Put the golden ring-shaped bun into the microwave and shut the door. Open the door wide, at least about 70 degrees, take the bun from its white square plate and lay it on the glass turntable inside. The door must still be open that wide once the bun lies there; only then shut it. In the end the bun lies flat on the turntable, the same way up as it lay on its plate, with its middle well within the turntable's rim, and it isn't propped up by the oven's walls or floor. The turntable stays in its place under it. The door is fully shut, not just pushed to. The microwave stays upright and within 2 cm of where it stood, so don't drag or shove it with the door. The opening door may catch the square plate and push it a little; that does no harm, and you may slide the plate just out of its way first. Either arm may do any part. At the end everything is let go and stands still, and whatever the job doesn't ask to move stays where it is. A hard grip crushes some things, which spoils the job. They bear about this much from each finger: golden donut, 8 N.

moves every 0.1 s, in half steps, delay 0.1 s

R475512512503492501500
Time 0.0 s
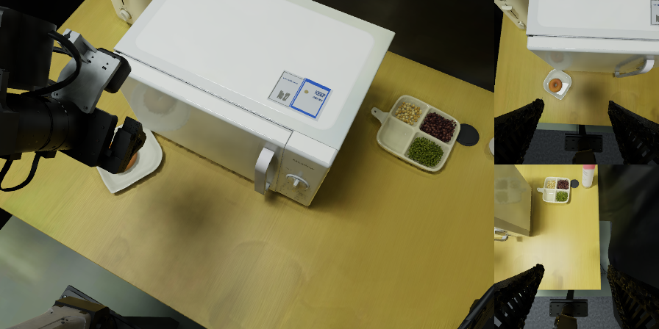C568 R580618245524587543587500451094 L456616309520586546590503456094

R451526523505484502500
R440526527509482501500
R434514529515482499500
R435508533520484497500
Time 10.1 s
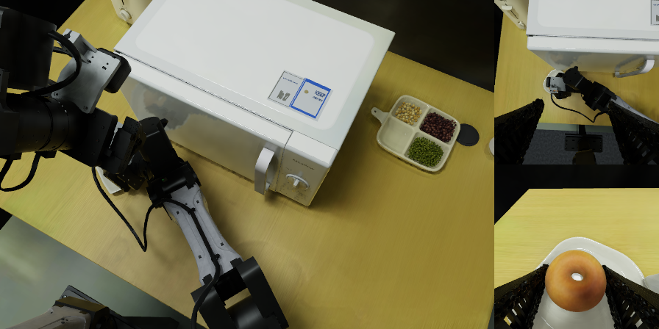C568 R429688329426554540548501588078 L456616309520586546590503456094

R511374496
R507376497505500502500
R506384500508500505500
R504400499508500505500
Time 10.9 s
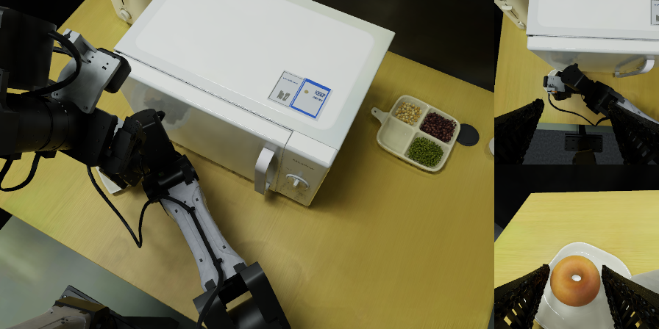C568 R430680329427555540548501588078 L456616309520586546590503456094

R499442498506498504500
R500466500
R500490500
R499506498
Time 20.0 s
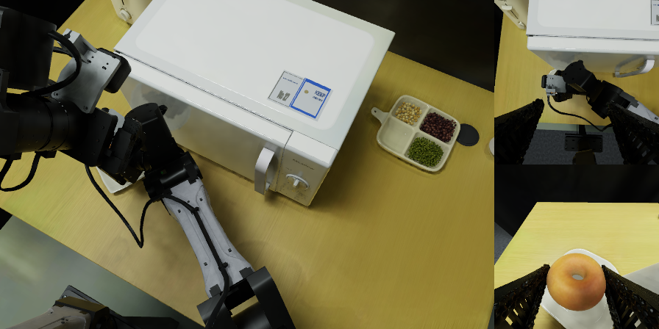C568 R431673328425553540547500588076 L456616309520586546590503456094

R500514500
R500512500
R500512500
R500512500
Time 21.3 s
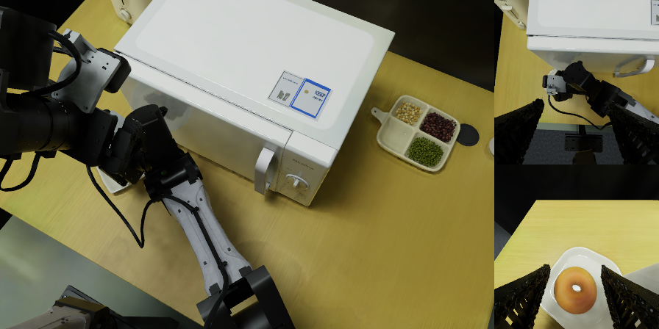C568 R431675328425553540547500588076 L456616309520586546590503456094

R507508497501512502512
R515518494501520502507
R518502497503528503500
R508466503511526507500
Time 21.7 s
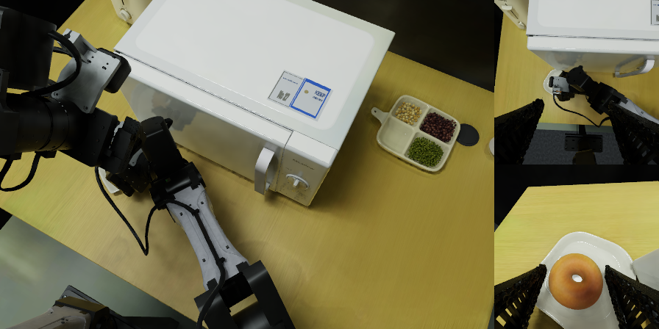C568 R435688326430558541553503585087 L456616309520586546590503456094

R502448506514524510500
R499458509512518508500
R501466508509512507500
R500468506508508505500
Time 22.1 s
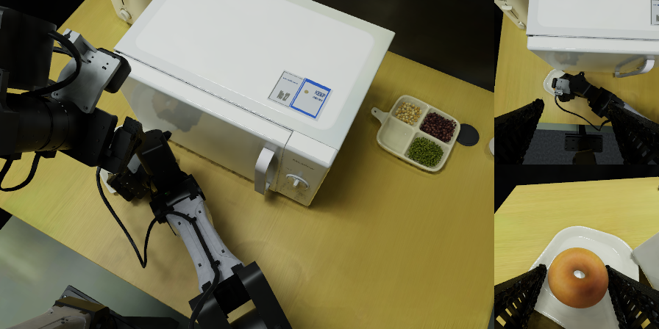C568 R435688327433556549559501580087 L456616309520586546590503456094

R500474504507506506500
R499480503507504506500
R498486501504504505500
R498486501504504505500
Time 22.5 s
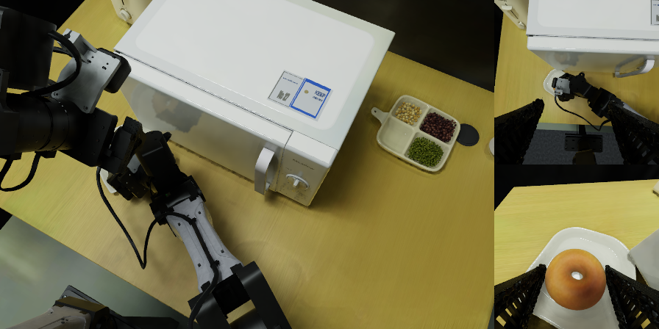C568 R435688328433555551560500580087 L456616309520586546590503456094

R497492499503504503500
R497498499
R497498497
R497498497
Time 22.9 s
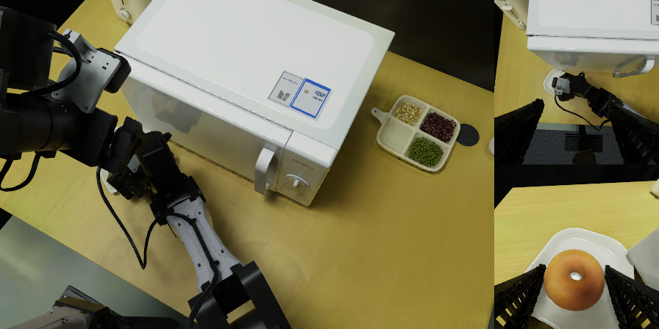C568 R435687328434554552561499579087 L456616309520586546590503456094

R496500495
R496500495
R496500495
R496500495
R499500496
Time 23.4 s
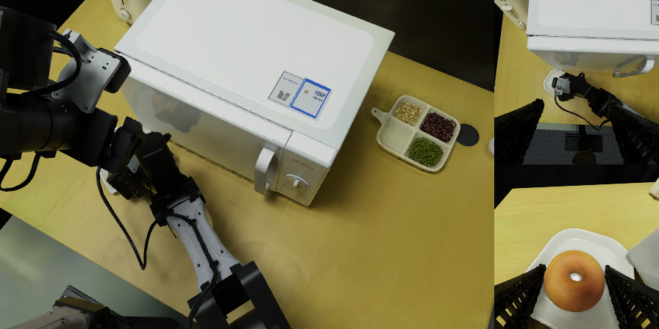C568 R435687328433553552561499579087 L456616309520586546590503456094

R499500496
R500500496
R500500496
R500500496
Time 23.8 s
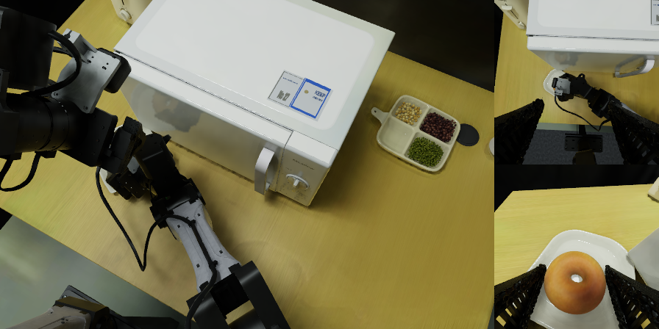C568 R435687328433552553562499579087 L456616309520586546590503456094

R502500495
R500500496
R502500495497498499486
R502500495497498499486
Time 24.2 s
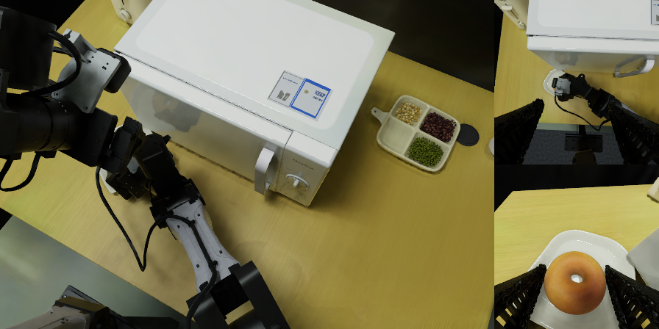C568 R434687328433552553562499579081 L456616309520586546590503456094

R503500497497500499492
R506500500
R506500500
R507500502
R504500500
hold
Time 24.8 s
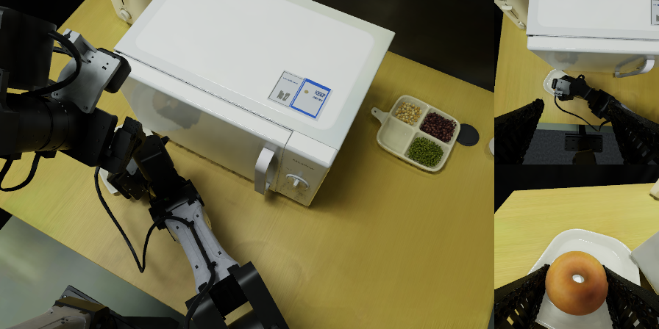C568 R434688327433553553562500579074 L456616309520586546590503456094

hold
hold
hold
R500494500
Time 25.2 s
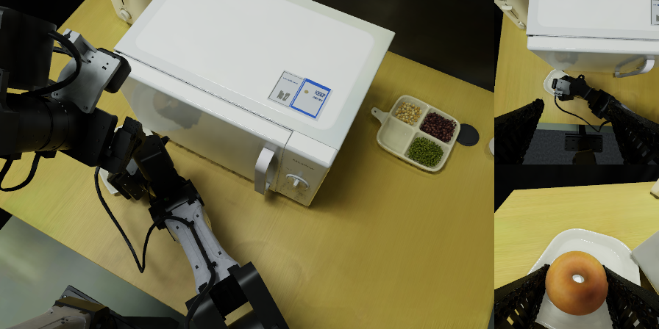C568 R434688327433553552562500579074 L456616309520586546590503456094

R500490500
R498486501
R499480503
R497476503
R498474505
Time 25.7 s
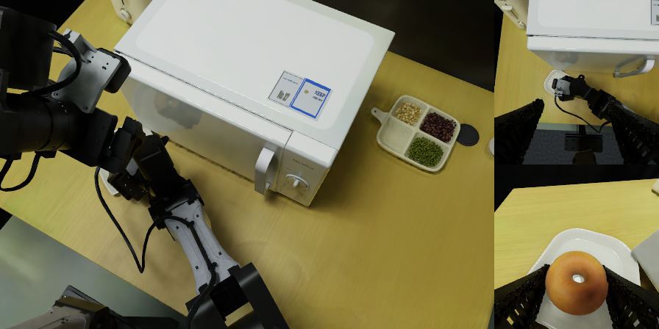C568 R435688326434555551562501579074 L456616309520586546590503456094

R496472506
R495472508506500504500
R495472508506500504500
R495472508506500504500
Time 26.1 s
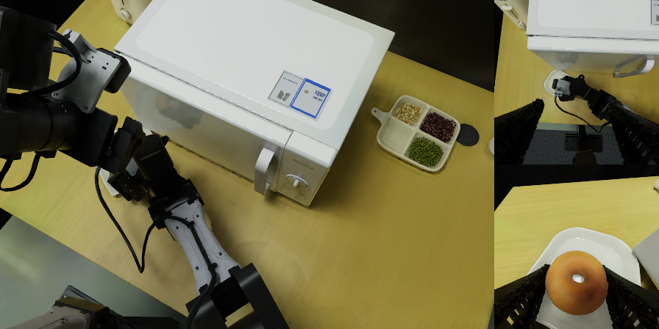C568 R435688326434556551562501579074 L456616309520586546590503456094

R495472508506500504500
R495472508506500504500
R495472508506500504500
R495472508506500504500
R495472510508500503500
R495474510508500503500
R495474510508500503500
R495476508506500504500
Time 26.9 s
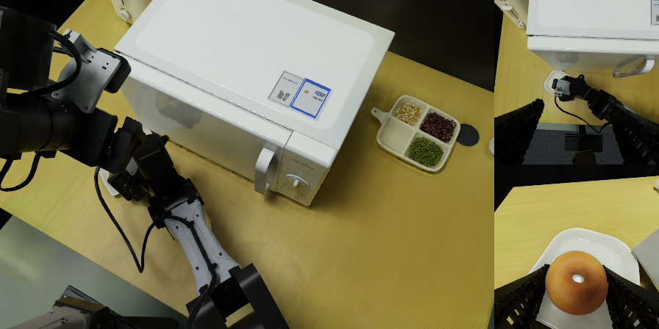C568 R435687326434556551562501579074 L456616309520586546590503456094

R496482506506500504500
R498488505
R497494503
R499498503
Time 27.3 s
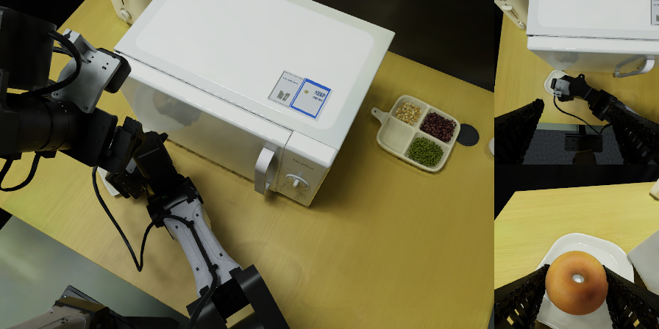C568 R434685327434554551562500579074 L456616309520586546590503456094

hold
hold
hold
R502506499
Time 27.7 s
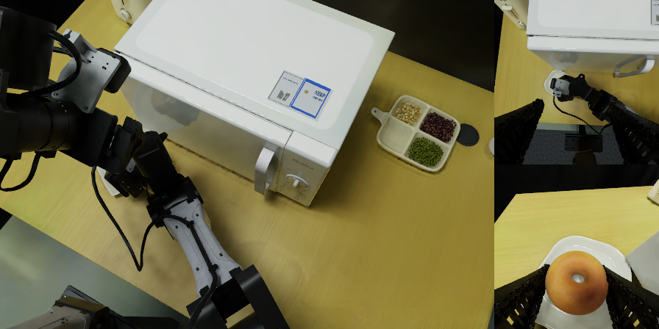C568 R434684327433553553562499579074 L456616309520586546590503456094

R501508497
R501510497
R501510497
R501510497
R506492493
R510476488
R529462470497506499500
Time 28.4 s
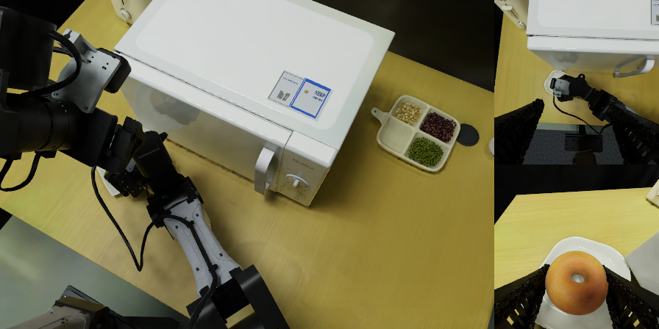C568 R434683327433553553562499579074 L456616309520586546590503456094

R548452456497512499500
R544460464500514500500
R549468471503520503500
R556488468503524503500
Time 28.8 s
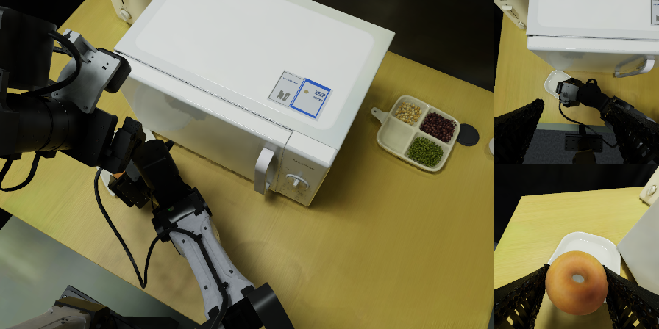C568 R441676320436553555565499576074 L456616309520586546590503456094

R569504455498528501500
R550498473501522502500
R549484477505524502500
R554480473506526504500
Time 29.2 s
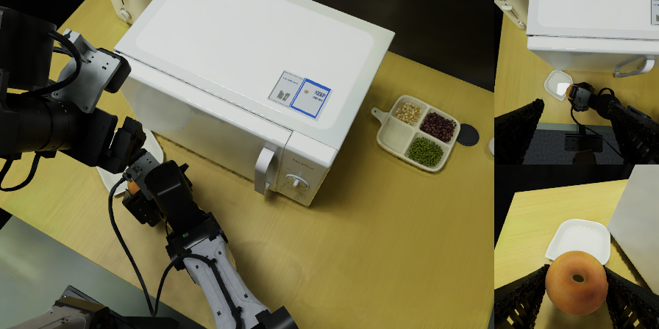C568 R450677312443555561572499569074 L456616309520586546590503456094

R567488458503528503500
R550490473503524503500
R551490477503524503500
R558492474503526503500
